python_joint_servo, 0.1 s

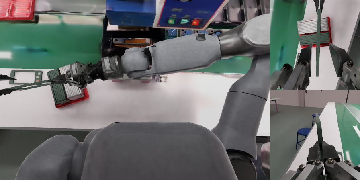R joints -143 -72 101 114 79 10 -3, 237 314 296, -20 97 -16, 96 22 16, 7. L joints 26 71 6 -115 -75 -15 80, 206 387 381, 22 -26 -94, -96 -22 -16, 29. Camera 110 24 880, 18 0 -98, 2 -100 0
right.servo_j([-2.491, -1.252, 1.771, 1.989, 1.385, 0.170, -0.055])
right.gripper.move(0.007)
left.servo_j([0.460, 1.240, 0.099, -2.003, -1.318, -0.266, 1.403])
left.gripper.move(0.029)

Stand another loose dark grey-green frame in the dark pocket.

right.servo_j([-2.491, -1.250, 1.773, 1.987, 1.386, 0.167, -0.059])
right.gripper.move(0.000)
left.servo_j([0.459, 1.240, 0.100, -2.004, -1.318, -0.266, 1.402])
left.gripper.move(0.028)
